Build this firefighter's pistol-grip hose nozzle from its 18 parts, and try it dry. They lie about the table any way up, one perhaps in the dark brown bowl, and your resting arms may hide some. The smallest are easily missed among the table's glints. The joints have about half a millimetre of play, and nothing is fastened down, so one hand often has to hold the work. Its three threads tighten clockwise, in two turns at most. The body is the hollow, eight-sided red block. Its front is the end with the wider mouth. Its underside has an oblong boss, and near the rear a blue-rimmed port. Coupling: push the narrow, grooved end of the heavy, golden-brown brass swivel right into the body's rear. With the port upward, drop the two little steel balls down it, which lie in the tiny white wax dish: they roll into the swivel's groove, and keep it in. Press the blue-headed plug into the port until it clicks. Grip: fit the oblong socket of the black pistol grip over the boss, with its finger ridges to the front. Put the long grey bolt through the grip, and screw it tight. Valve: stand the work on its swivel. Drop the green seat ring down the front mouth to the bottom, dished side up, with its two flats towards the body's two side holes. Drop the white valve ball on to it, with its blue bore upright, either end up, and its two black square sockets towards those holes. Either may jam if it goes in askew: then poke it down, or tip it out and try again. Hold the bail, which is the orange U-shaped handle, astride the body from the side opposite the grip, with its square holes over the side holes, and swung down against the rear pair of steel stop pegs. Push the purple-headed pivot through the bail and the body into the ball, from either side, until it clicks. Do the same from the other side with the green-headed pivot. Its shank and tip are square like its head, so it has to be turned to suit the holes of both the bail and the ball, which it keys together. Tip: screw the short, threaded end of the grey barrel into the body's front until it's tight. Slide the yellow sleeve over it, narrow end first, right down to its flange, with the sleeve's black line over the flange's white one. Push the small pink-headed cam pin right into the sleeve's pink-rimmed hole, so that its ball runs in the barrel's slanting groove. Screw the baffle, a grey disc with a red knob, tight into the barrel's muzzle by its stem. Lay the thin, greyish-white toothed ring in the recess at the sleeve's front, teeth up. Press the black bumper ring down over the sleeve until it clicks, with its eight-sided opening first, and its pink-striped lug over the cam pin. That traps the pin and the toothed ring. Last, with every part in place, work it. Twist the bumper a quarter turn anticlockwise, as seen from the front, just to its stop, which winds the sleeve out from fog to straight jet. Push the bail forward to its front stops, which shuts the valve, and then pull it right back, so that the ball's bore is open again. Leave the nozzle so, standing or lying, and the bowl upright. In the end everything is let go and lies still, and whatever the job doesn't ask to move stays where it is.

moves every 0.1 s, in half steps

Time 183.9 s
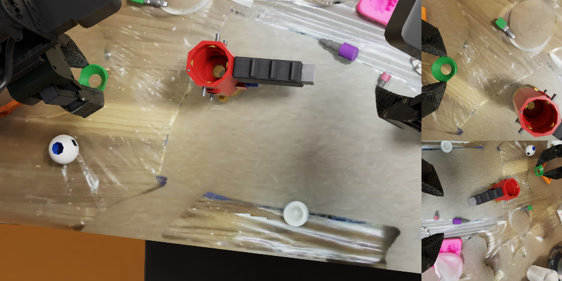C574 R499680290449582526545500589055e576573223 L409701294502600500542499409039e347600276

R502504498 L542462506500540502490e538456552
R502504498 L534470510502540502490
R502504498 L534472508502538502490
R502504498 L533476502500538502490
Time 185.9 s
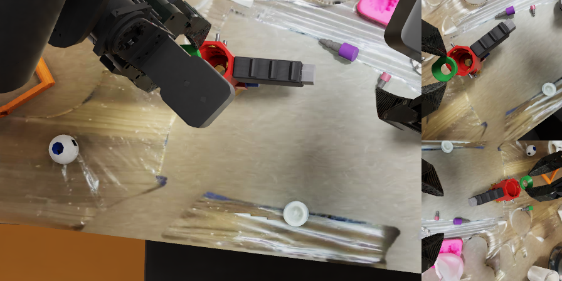C574 R499681289449582526545499589055e576573223 L442690296499600500427499431039e383567297

L520518496498510500490
L518514499500508498490
L514512499500506500490
L512512500500506500490
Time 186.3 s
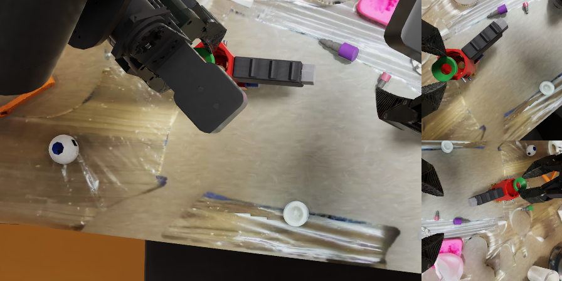C574 R499681289449582526545499589055e576573223 L445692296499600499424499435039e385570297

L512512500500508500490e500526498
L510512500500506500490e495530497
L509510496500502500490
L506504501
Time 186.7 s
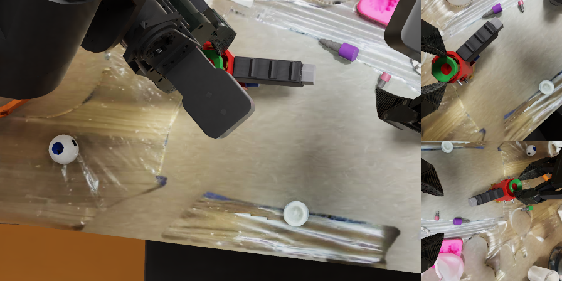C574 R499681289449582526545499589055e576573223 L447694296499600499421499438039e385574297

L504500501
hold
hold
L501504506505498507490
L500506510509496517490
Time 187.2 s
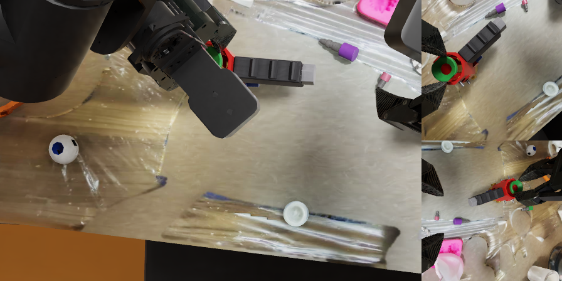C574 R499681289449582526545499589055e576573223 L446695297497600501422498438039e387574297

L502504502506498511490
L504502499e506514499
Le494512499
hold
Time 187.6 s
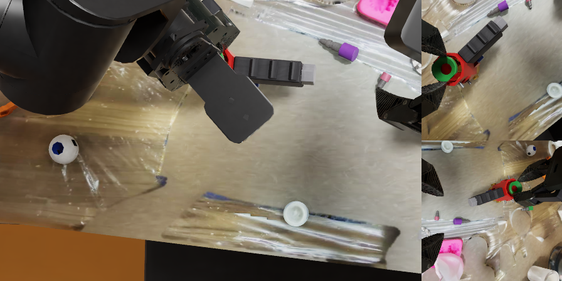C574 R499681289449582526545499589055e576573223 L447695297492600504422496437039e391576297

hold
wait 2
L500500500496498501490
L500502500492496501490
L501506504494496501490
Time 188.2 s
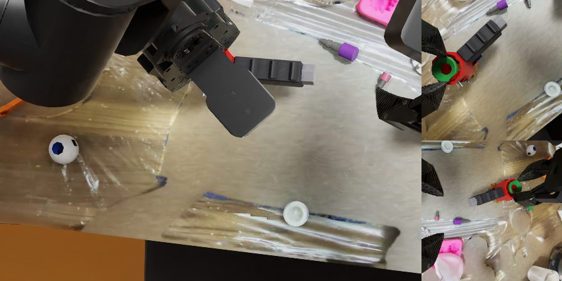C574 R499681289449582526545499589055e576573223 L447695297491600501423494436039e390577297

L501508504e487526496
L502508500e483530495
L501512494
L502508498
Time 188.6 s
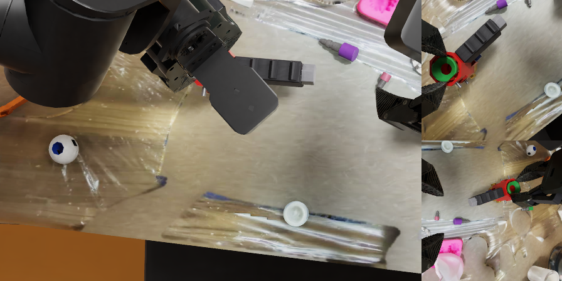C574 R499681289449582526545499589055e576573223 L447697296491600500424493436039e389581296

hold
hold
hold
L500500500500500500514
L498500500500500500510
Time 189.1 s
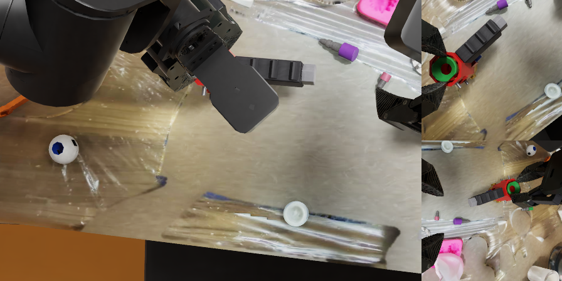C574 R499681289449582526545499589055e576573223 L447697297491600500424493436042e389581296

L498500500500500500508
hold
hold
hold
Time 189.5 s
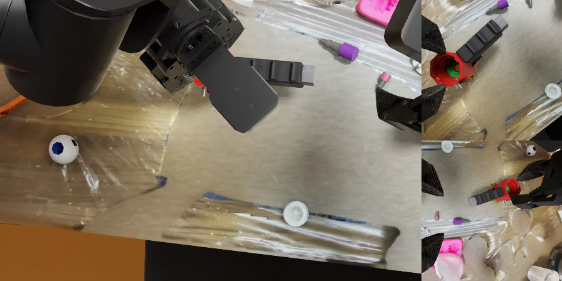C574 R499681289449582526545499589055e576573223 L447697297491600500424493436047e388580297

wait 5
L504474501
L506446501
L485436495502494498500
L461442485502488498500
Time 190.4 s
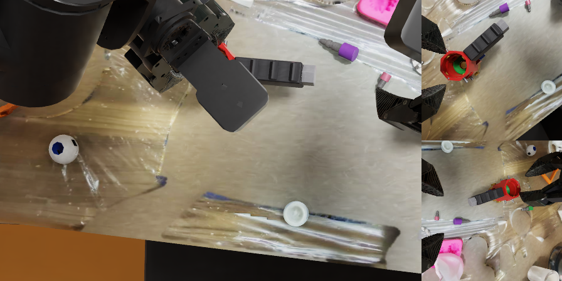C574 R499681289449582526545499589055e576573223 L444688295492600500426493433047e384576297

L441472476502480498505e431506492
L438494475504478497505e430528486
L435510465500476498500
L439514465499472496500
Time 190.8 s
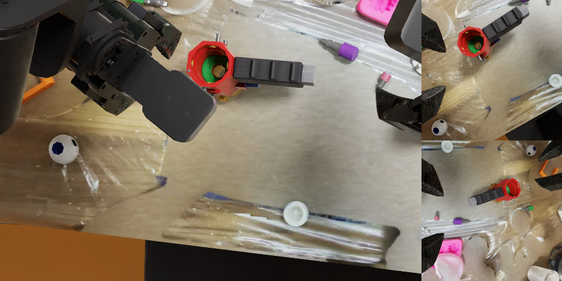C574 R499681289449582526545499589055e576573223 L432687291493600501437496422051e371580294

L437518467499468496500
L450516471498476498500
L452518470500474498500
L444522474502468498500
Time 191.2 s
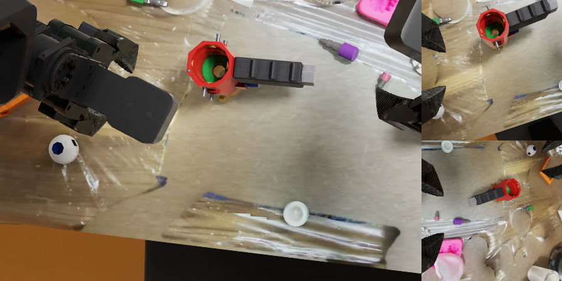C574 R499681289449582526545499589055e576573223 L420690287495600501454499411052e359587289

L454520470498476498500e456530470
L456522472500476498500e455524468
L447524479503472495500
L446524473500474498500
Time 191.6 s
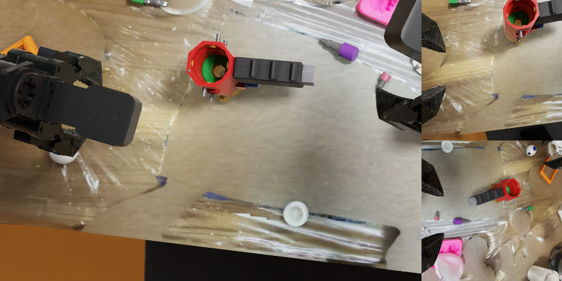C574 R499681289449582526545499589055e576573223 L410694283497600502471501404052e349594280

L448528471498478498500
L448532473500478498500
L442536472500476498500
L463524476498484498500
